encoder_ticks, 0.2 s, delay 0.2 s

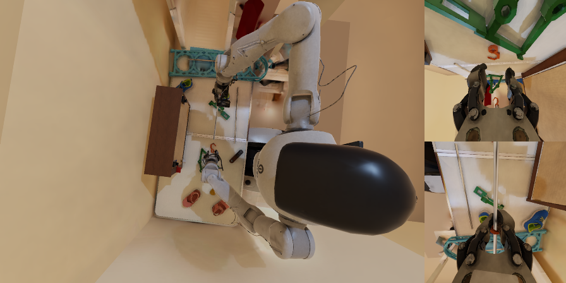R joints 70 -37 -103 -110 -48 -34 -12, 319 -344 223, 7 41 -91, 100 2 9, 7. L joints 70 -81 -51 -92 -104 51 61, 324 -25 76, 4 -48 -87, 100 1 4, 38. Camera 323 -55 1189, 1 -4 -100, -99 -12 0
2848,1624,874,797,1500,1660,1916,7,2845,1130,1469,1007,861,2631,2740,38

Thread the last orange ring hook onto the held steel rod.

2848,1624,874,797,1500,1660,1917,0,2786,1134,1544,1046,796,2569,2799,38
